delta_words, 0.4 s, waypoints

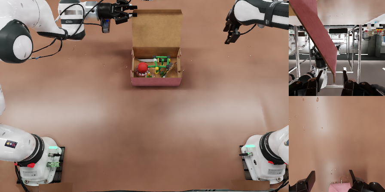R 369 776 606, -3 100 -1, -7 -1 -100, 69. L -54 749 737, 100 0 -1, 1 -2 100, 42. Camera 1020, -1 93 37, 100 1 0

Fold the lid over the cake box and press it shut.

R right 3 down 1 near 11 tipnear 1 ccw 1 tipright 1 close 1 L down 1 away 1 close 1
